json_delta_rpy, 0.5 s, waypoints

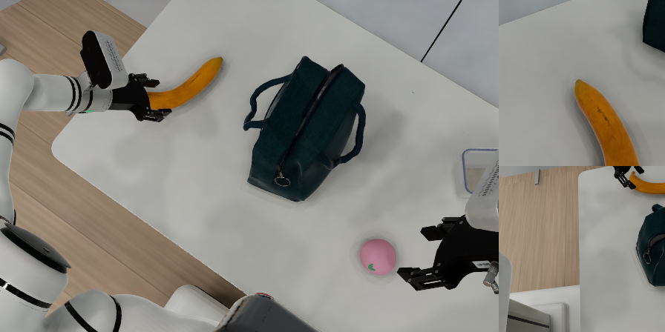R 276 -86 385, -21 39 -90, 97 -3 -23, 59. L 340 420 59, 56 -30 -77, -54 -84 -6, 59. Camera 97 41 1029, 23 15 -96, 56 -83 0

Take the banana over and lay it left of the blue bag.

{"right": {"position": {"x": 0.0, "y": -0.1, "z": -0.1}, "grip": 1.00}, "left": {"position": {"x": -45.6, "y": 27.3, "z": 43.7}, "rotation": {"roll": 0.1, "pitch": 0.0, "yaw": 0.1}, "grip": 1.00}}
